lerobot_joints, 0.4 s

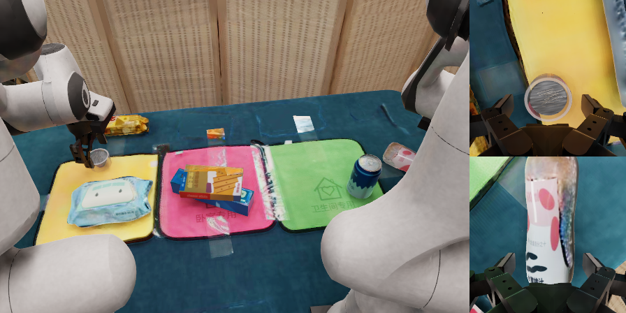R joints -19 15 -18 -140 10 154 -139, 378 -554 53, 0 0 -100, 74 -67 0, 85. L joints 12 18 0 -135 0 153 69, 500 352 48, 0 -1 -100, -98 20 0, 85. Camera -183 -1 771, 66 -3 -75, -7 -100 -2
{"right_j1.pos": -19.4, "right_j2.pos": 14.6, "right_j3.pos": -18.4, "right_j4.pos": -140.3, "right_j5.pos": 10.5, "right_j6.pos": 153.8, "right_j7.pos": -139.1, "right_grip.pos": 100, "left_j1.pos": 11.5, "left_j2.pos": 17.9, "left_j3.pos": -0.2, "left_j4.pos": -135.3, "left_j5.pos": -0.5, "left_j6.pos": 152.8, "left_j7.pos": 68.6, "left_grip.pos": 100}

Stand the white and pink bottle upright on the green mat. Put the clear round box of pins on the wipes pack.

{"right_j1.pos": -20.5, "right_j2.pos": 17.3, "right_j3.pos": -17.0, "right_j4.pos": -139.9, "right_j5.pos": 12.4, "right_j6.pos": 156.0, "right_j7.pos": -140.6, "right_grip.pos": 100, "left_j1.pos": 11.5, "left_j2.pos": 20.5, "left_j3.pos": -0.3, "left_j4.pos": -134.9, "left_j5.pos": -0.5, "left_j6.pos": 155.1, "left_j7.pos": 68.7, "left_grip.pos": 100}
